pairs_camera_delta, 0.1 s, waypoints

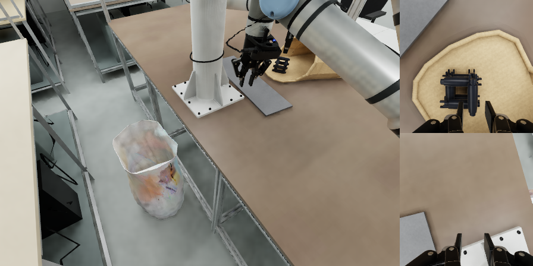R 169 -183 734, -5 69 73, -98 10 -16, 33. L 452 -439 1060, 1 66 75, 38 -70 60, 33. Camera 634, -2 -66 -75

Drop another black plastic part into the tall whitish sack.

R: position x=-1 y=+0 z=+0 rotation rx=-0.3 ry=+0.5 rz=+0.6 grip=-1 | L: position x=+0 y=+17 z=+20 rotation rx=+0.1 ry=+0.3 rz=+0.3 grip=-1
